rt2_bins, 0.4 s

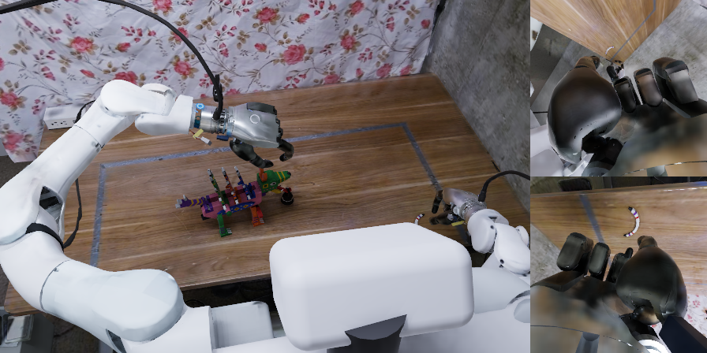R 373 -416 109, 22 27 -94, -78 63 0, 19, tips 3 -156 237, 4 -182 237, 9 -149 145, 31 -152 139, 49 -153 126. L 424 2 345, 5 -37 -93, 10 -92 37, 18, tips -31 157 224, -30 184 221, -17 158 128, 3 162 122, 21 171 111. Camera -174 120 1060, 61 -9 -78, -15 -99 0

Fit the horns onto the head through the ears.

0 125 122 124 128 129 125 198 128 128 128 128 128 128 128 128 128 128 128 128 128 128 128 128 128 127 128 128 128 199 128 128 128 128 128 128 128 128 128 128 128 128 128 128 128
